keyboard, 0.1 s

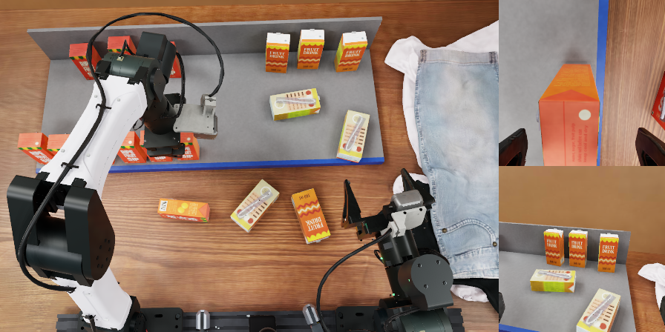R 203 702 201, -20 2 98, 98 0 20, 93. L -156 779 312, 13 99 -1, 3 -1 -100, 69. Camera 901, -2 95 31, 100 2 0

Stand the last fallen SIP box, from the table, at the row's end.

L> r10 s8 k1 q1 j2
